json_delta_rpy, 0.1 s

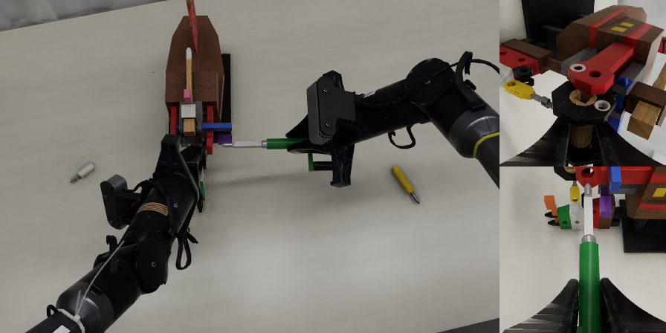R 367 -91 155, 9 69 -72, 99 -11 2, 14. L 360 64 153, 77 -34 -54, 56 -7 83, 17. Camera 76 18 904, 33 -4 -94, -13 -99 0

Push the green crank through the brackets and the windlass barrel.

{"right": {"grip": 0.00}, "left": {"position": {"x": 2.6, "y": -0.4, "z": 0.0}, "grip": 0.02}}
